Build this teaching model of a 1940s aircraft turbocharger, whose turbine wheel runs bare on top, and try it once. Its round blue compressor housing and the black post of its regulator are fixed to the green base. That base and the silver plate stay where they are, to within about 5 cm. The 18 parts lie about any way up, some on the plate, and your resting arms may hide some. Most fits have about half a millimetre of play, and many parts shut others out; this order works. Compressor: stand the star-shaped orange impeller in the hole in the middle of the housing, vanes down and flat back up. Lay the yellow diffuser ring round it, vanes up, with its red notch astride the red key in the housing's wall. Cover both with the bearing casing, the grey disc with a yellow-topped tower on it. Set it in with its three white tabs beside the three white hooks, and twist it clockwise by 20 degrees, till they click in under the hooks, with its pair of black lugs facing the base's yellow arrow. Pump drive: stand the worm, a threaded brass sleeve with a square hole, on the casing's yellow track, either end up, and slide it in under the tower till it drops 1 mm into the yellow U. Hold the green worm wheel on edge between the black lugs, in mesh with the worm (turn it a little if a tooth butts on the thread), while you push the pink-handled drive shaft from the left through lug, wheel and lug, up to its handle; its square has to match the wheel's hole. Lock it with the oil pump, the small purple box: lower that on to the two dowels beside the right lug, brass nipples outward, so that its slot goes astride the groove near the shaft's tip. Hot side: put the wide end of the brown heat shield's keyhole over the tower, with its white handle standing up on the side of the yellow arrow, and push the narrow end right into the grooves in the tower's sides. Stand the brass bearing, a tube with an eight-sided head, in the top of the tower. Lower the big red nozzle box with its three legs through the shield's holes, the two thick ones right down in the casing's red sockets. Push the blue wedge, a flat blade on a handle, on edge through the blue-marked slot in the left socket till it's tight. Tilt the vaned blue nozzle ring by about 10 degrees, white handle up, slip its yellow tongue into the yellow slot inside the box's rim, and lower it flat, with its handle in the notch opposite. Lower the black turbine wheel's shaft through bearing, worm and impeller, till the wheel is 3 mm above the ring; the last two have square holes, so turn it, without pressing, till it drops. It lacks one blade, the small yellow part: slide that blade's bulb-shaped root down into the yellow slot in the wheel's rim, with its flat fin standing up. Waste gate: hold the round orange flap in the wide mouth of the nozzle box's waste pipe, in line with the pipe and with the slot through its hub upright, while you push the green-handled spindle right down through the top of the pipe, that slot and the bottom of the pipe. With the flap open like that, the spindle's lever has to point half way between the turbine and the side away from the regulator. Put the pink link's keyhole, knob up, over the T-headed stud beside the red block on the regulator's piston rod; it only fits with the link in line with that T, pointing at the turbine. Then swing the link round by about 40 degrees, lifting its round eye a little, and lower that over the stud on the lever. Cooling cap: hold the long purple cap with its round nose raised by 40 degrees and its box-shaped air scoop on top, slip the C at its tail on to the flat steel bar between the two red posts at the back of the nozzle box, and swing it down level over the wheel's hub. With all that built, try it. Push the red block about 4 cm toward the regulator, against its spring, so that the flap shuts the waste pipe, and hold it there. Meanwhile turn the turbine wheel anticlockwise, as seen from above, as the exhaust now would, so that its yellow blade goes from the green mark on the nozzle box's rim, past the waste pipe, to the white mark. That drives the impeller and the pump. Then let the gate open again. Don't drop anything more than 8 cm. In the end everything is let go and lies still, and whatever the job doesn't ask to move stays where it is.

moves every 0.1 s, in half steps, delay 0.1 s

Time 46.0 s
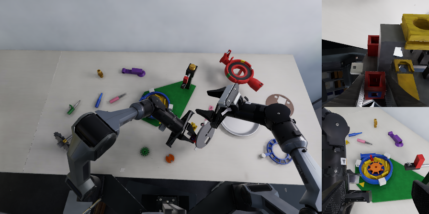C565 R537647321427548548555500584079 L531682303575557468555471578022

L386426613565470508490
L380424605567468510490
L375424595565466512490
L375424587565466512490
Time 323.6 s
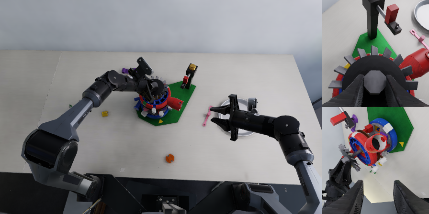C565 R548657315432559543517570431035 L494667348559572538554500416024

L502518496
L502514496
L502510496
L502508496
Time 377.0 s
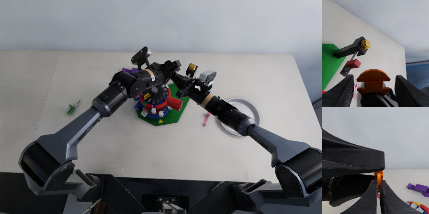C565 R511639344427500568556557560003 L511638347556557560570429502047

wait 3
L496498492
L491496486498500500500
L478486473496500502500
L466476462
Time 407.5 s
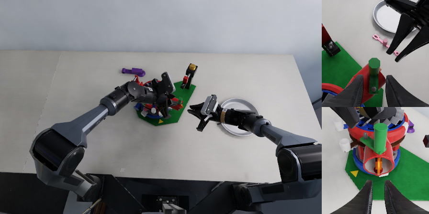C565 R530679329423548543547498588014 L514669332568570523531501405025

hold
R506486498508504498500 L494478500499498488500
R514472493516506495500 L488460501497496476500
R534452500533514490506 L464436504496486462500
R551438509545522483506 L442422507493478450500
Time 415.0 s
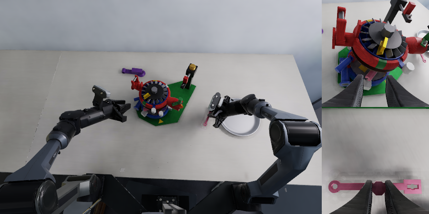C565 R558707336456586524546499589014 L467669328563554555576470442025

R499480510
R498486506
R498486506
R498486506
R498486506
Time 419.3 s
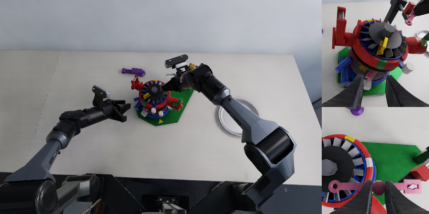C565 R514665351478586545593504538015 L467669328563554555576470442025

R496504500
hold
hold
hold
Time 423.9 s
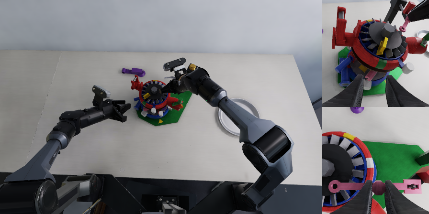C565 R513669351478586546592503539014 L467669328563554555576470442025

R500488500
R502488500
R502488500
R500490502
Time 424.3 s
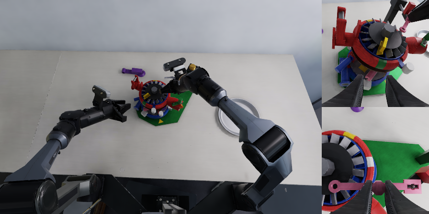C565 R513669351479587545592503539014 L467669328563554555576470442025

R500488500
R498488500
R498488500
R500490500
R500490500
R500490500
R498492500
R498494500
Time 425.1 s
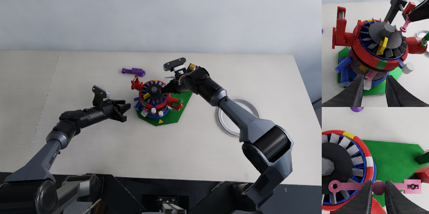C565 R513668351478587545592503539014 L467669328563554555576470442025

R498496500
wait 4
R500500502502502502490
R500500504
R498504504
R498510504
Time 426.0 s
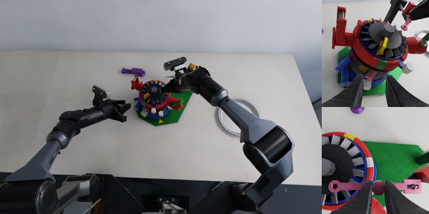C565 R513667351478586546592503538014 L467669328563554555576470442025

R500514502
R502520500
R504518498
R502512500
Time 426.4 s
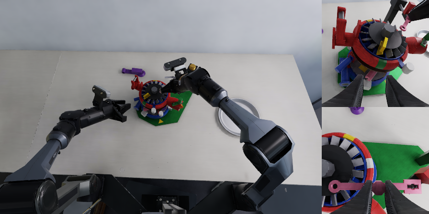C565 R513669351478586546592503538014 L467669328563554555576470442025

R502508500
R500506500
R500506500
R502506500
R502506500
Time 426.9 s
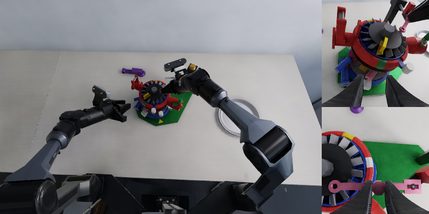C565 R513669351478586546592503538014 L467669328563554555576470442025

R500504500
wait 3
R500506500
R500510500
R500508500
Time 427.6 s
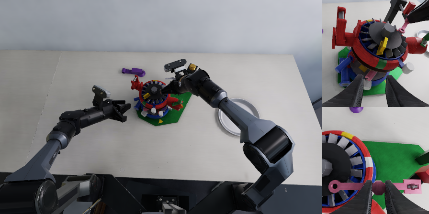C565 R513670351478586547592503538014 L467669328563554555576470442025

R500506500
hold
hold
R498502496500484498490
R498502492500470498490
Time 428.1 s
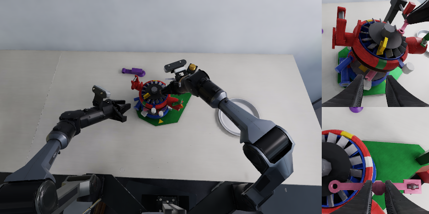C565 R513671351478586547592503539014 L467669328563554555576470442025

R499500486500460498490
R499498484500458500490
R501498482498456502490
R501496480496456504490
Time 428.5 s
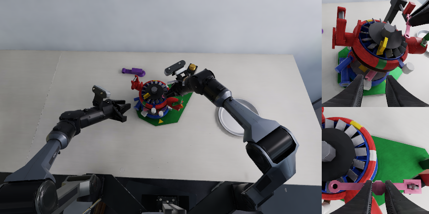C565 R514671349469586540581502558014 L467669328563554555576470442025

R503496480492456506490
R503496478490458507490
R503494482490466507490
R503494488490474507490
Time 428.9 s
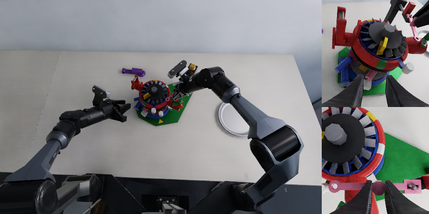C565 R516670347459586530566506575014 L467669328563554555576470442025

R502496494492488506490
R500496500494498504490
R498498500494502502490
hold
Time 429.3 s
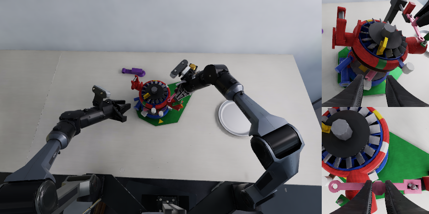C565 R516670347456586527563508577014 L467669328563554555576470442025

hold
hold
hold
hold
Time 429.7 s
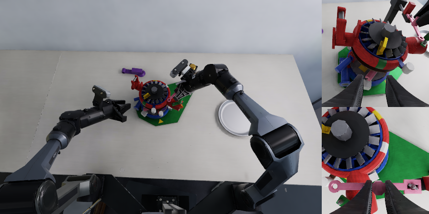C565 R516670347456586526564509577015 L467669328563554555576470442025

hold
hold
hold
hold
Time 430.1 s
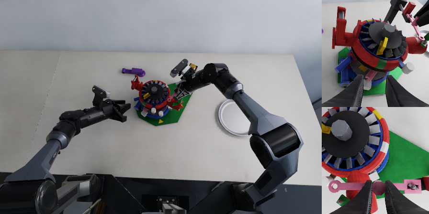C565 R516670347456586526564510577015 L467669328563554555576470442025

R501500486500478500490
R505502474498456498490
R509500479502450498490
R511500487502456500490
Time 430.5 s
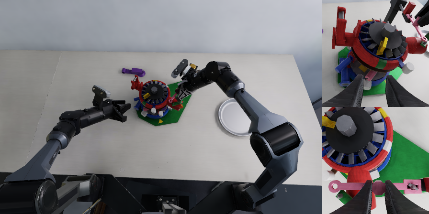C565 R518670346453586519551509585015 L467669328563554555576470442025

R506498496500478500490
R502498502500496502490
hold
hold
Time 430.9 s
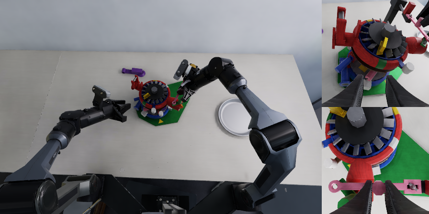C565 R518670345451586514544510589015 L467669328563554555576470442025

hold
hold
hold
R500500502
hold
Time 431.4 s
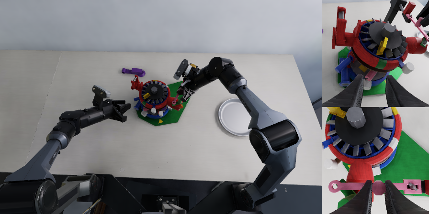C565 R518670345451586515544510589015 L467669328563554555576470442025

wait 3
R499502514520502495490
R499506526537504488490
R499508512527500488490
R498508496512496491490
R498502494
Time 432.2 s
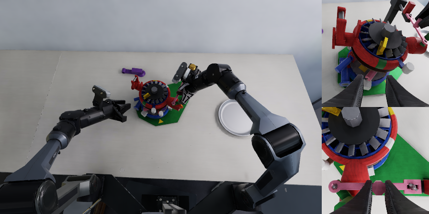C565 R518671345454586523546500589015 L467669328563554555576470442025

R498500500
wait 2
R500500502502498498514
R500500502502498498512
R500500502502498498508
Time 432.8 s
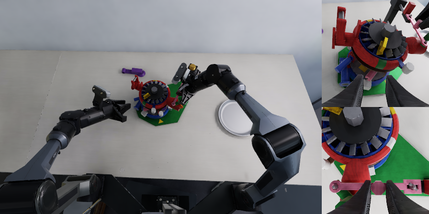C565 R518671345455586523545500589026 L467669328563554555576470442025

hold
hold
hold
hold
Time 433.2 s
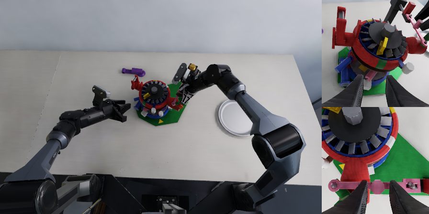C565 R518671345455586524545499589026 L467669328563554555576470442025

hold
R504496498
R510492493
R517480487496498498500
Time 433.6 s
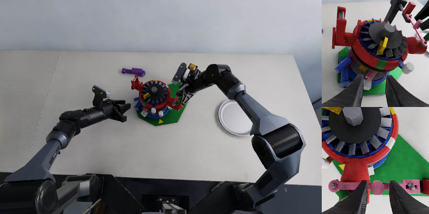C565 R518671345455586524545498590026 L467669328563554555576470442025

R523470481
R525466481
R525464487
R520474497498504500500
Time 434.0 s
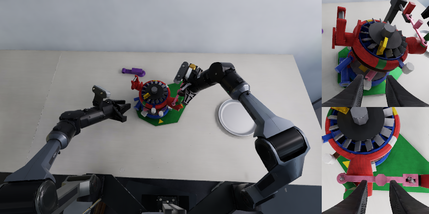C565 R520666343455586523543498590026 L467669328563554555576470442025

R514486499498504502500
R510494499
R508498498
R506498496
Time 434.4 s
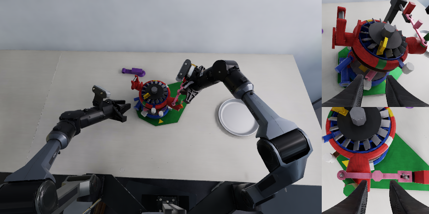C565 R521664344455586524543498590026 L467669328563554555576470442025

R506498496
R506498496
R504498496
R502500496
R500500496
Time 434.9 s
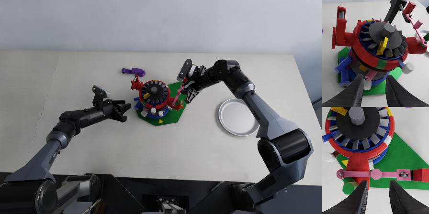C565 R522664344455586524544498590026 L467669328563554555576470442025

hold
hold
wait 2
R500494496495510512500 L503488510
R498488494487522525500 L505478520498502502500
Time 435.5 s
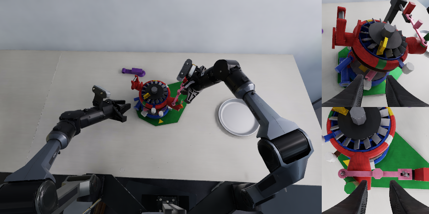C565 R522663343454586523545500589026 L467669328563554555576470442025

R505478490475542547500 L507444548502502506513
R512470493468560564500 L508416570506504508513
R528468498466570570500 L507406590505502512518
R538466504466572570500 L507410598503500514512
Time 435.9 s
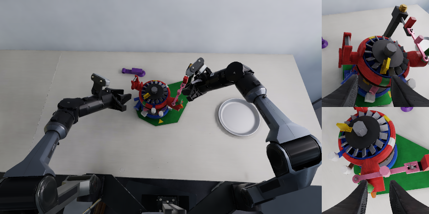C565 R525659341436573525564532570026 L467657340562555556576474441044

R538478506475556551500 L506452606489494519516
R532490504482538533500 L502490612479488521511
R520502501491518515500 L499530622471478524514
R512510497496506502500 L495550628471472526510
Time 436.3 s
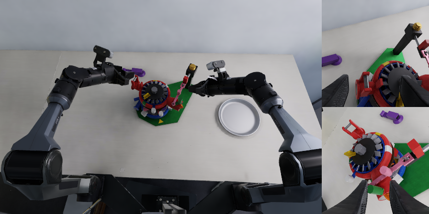C565 R530655341428560534569555547026 L468653359553566553582477447064

R506510500 L494558635477466527508
R502508500 L492560641483462527500
R502508500 L496564634491462527500
R504508500 L497570626495460526500
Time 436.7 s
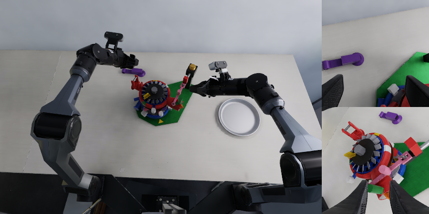C565 R531655341428560535569556547026 L467665382531580552593485467072

R504508500 L500590604495464524500
R502508500 L501606584493468524500
R502508500 L499618560493474522500
R502504502 L501622546493476522500
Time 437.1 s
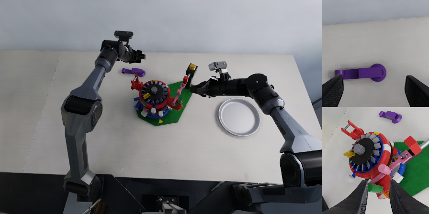C565 R531656341428560534569556547026 L467685397510586550599497486072

L504594532497486516500
L509562524499492512500
L511520515504500508500
L511492513506504504500
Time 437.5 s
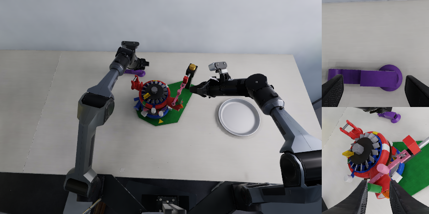C565 R531656341428561535569555547026 L467701399499589545600504493072

L511480511508504502500
L509480510508504502500
L508484508506504502500
L508484508506504502500
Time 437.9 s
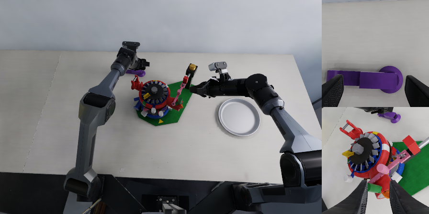C565 R531656341428561535569555547026 L467701400499589546600505493072

L508484508506504502500
L506486508506502500500
L504488508
L500490506
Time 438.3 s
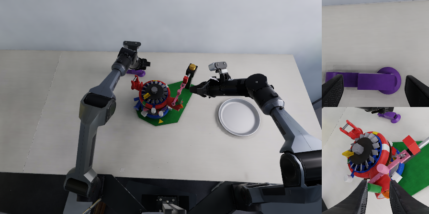C565 R531656341428561535569555547026 L468700400500588547600505491072

L500492502
L500494502
L500494500
hold
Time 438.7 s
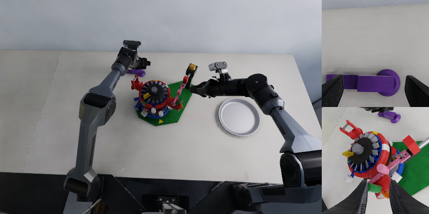C565 R531656341428561535569555547026 L468700401500588548600505491072

hold
hold
hold
hold
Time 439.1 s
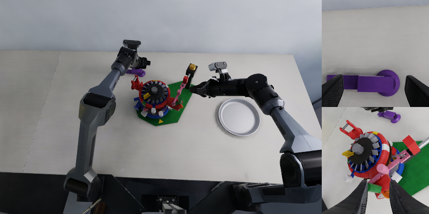C565 R531656341428561535569555547026 L468699401500587549599505491072

L500514502500500502500
L500526506502502502500
L502544508
L502562504
L502570500
L500570496
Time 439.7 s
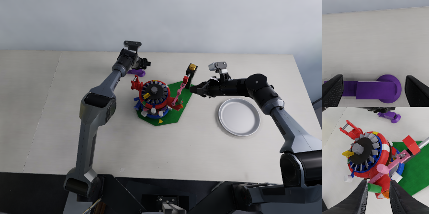C565 R531656341428561535569555547026 L468704402500586551599506490072

L500556492494498500500
L499546490494498500500
L500534492494498500500
L500526494
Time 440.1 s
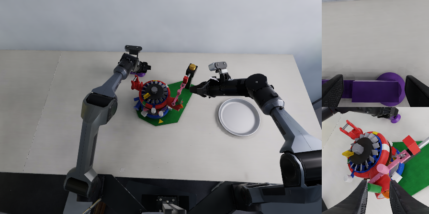C565 R531656341428561535569555547026 L468709402500587550599506490072

L500524494
L500520496
L500520496
L500516496
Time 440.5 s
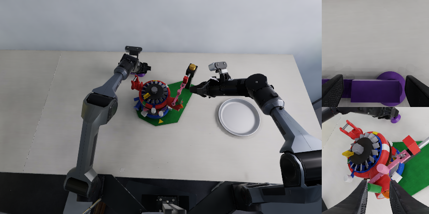C565 R531656341428561535569555547026 L468711401499587549599506490072

L500508498
hold
hold
hold
L500500500500500500472
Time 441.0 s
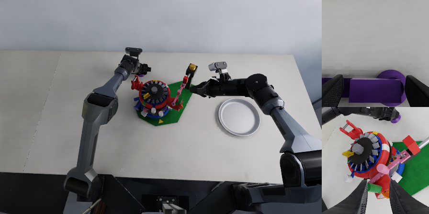C565 R531656341428561535569555547026 L468712401499588548599506491072

L500500500500500500472
L500500500500500500485
L500500500500500500489
L500500500500500500489
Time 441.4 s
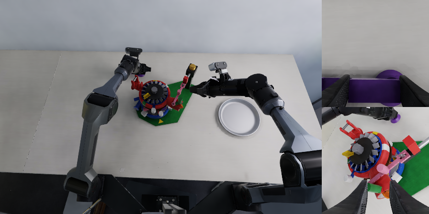C565 R531656341428561535569555547026 L468712401499588548599506491056

L500500500500500500489
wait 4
L500492496498500502490
L500484492
L497462490496500502490
L495442490496502502490
L503410484496504494490
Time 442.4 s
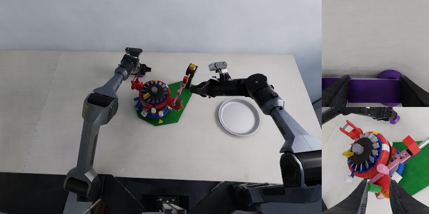C565 R531656341428561535569555547026 L467710399497589545599507491056

L515384483499508486490
L536358464498514470490
L549340447498518460490
L552330431499522454490
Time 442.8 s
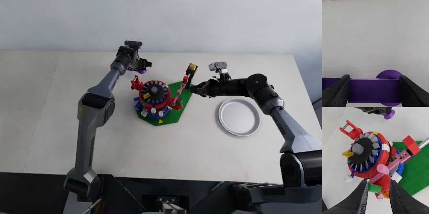C565 R531656341428561535569555547026 L473691394511590542599495485056

L552330421499524450490
L549334415503526452490
L549334411505528452490
L547338407509530453490
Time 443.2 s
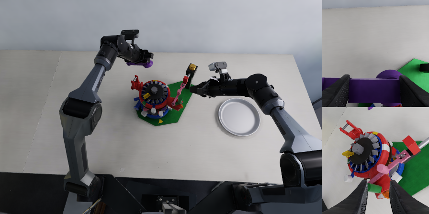C565 R531656341428561535569555547026 L482664381540583539591469472056

L543340403512530455490
L536382400504526460490
L530422398496524464490
L519490403482518471490
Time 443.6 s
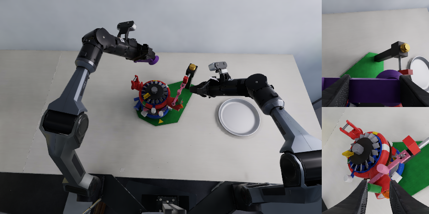C565 R531656341428561535569555547026 L489643366563570533577451459056

L509536409473512477490
L498550432473508485490
L491542452479506489490
L489520475490502493490
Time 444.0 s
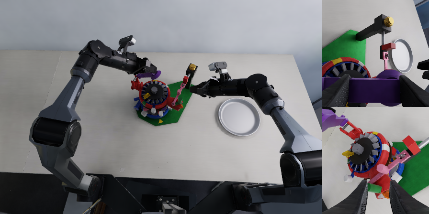C565 R531656341428561535569555547026 L490652353570569518570438464056

L487504489496500494490
L492492496
L496486496
L498486496
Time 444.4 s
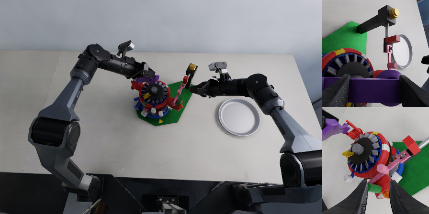C565 R531656341428561535569555547026 L489654353570569517570437466056

L498486498
L498486498
L498486498
L498488498
L498492496
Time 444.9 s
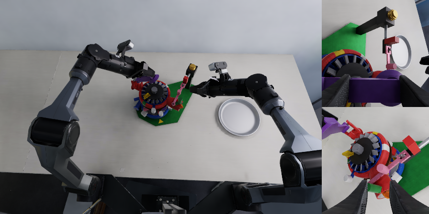C565 R531656341428561535569555547026 L489653353571568517569436466056

L500496498
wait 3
L494506502
L488510505
L488510505
